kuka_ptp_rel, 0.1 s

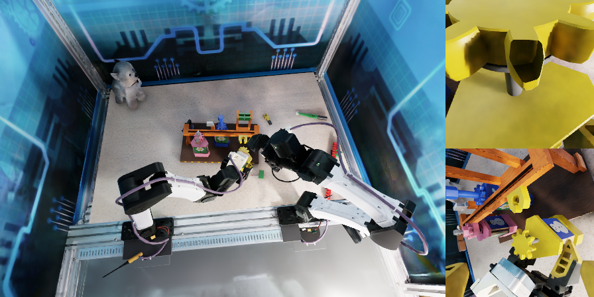R joints 46 46 48 -45 8 79, 194 -138 222, 61 43 -67, -33 -63 -70, 84. L joints -72 102 41 33 -30 -15, 216 -86 91, 71 -57 -41, -62 -78 0, 55. Camera -185 9 982, 46 -2 -89, -9 -100 -2

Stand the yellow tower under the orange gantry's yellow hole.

R: GRIP(83.7)
L: PTP_REL {A1 0.00, A2 -0.06, A3 0.10, A4 -0.33, A5 -0.06, A6 -0.15}
L: GRIP(14.0)
